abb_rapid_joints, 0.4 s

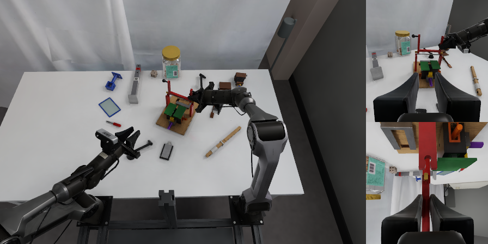R joints -11 115 -74 77 51 68, 446 -89 156, 36 79 -49, -91 42 2, 10. L joints -29 53 -10 -5 -27 -3, 237 135 217, 82 -54 -19, -53 -84 11, 24. Camera -142 -38 951, 50 -1 -87, -1 -100 1
T_ROB_R: MoveAbsJ [-11.4,114.6,-74.1,77.3,51.4,68.2], vmax, fine, tool0;
T_ROB_R: g_MoveTo 9.9;
T_ROB_L: MoveAbsJ [-28.8,53.1,-10.1,-5.0,-26.5,-2.9], vmax, fine, tool0;
T_ROB_L: g_MoveTo 24.0;

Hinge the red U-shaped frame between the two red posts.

T_ROB_R: g_MoveTo 0.0;
T_ROB_L: MoveAbsJ [-28.0,55.4,-8.7,0.1,-27.7,-0.7], vmax, fine, tool0;
T_ROB_L: g_MoveTo 24.1;
